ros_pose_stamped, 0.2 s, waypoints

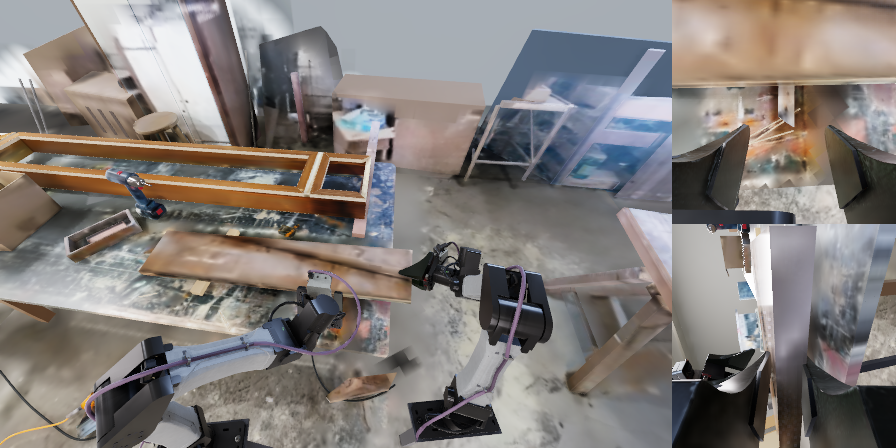R 375 -267 92, 58 77 -27, -8 -27 -96, 25. L 279 -9 119, 82 -26 -51, -27 -96 6, 70. Camera -70 -33 852, 67 -3 -74, -8 -100 -3
right_pose: {position: {x: 0.3750, y: -0.2669, z: 0.0919}, orientation: {x: -0.766, y: 0.216, z: -0.217, w: 0.566}}
right_gripper: {position: 0.0249}
left_pose: {position: {x: 0.2786, y: -0.0093, z: 0.1187}, orientation: {x: 0.863, y: -0.104, z: 0.485, w: 0.095}}
left_gripper: {position: 0.0695}

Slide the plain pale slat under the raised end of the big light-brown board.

right_pose: {position: {x: 0.3703, y: -0.2687, z: 0.0696}, orientation: {x: -0.754, y: 0.207, z: -0.232, w: 0.578}}
right_gripper: {position: 0.0000}
left_pose: {position: {x: 0.2747, y: -0.0071, z: 0.1136}, orientation: {x: 0.867, y: -0.107, z: 0.479, w: 0.081}}
left_gripper: {position: 0.0693}
